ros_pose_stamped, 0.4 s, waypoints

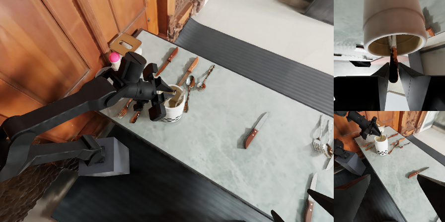R 153 -158 337, 44 63 -64, 82 -58 -1, 86. L 315 210 183, 57 -59 -57, 75 66 8, 12. Camera 68 81 710, 32 19 -93, 51 -86 0
right_pose: {position: {x: 0.1533, y: -0.1585, z: 0.3373}, orientation: {x: -0.806, y: -0.415, z: -0.374, w: 0.197}}
right_gripper: {position: 0.0860}
left_pose: {position: {x: 0.3149, y: 0.2097, z: 0.1831}, orientation: {x: 0.383, y: 0.800, z: -0.161, w: 0.434}}
left_gripper: {position: 0.0121}

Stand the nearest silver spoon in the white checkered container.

right_pose: {position: {x: 0.1533, y: -0.1585, z: 0.3373}, orientation: {x: -0.806, y: -0.415, z: -0.373, w: 0.197}}
left_pose: {position: {x: 0.3142, y: 0.2115, z: 0.1752}, orientation: {x: 0.384, y: 0.800, z: -0.161, w: 0.433}}
left_gripper: {position: 0.0000}
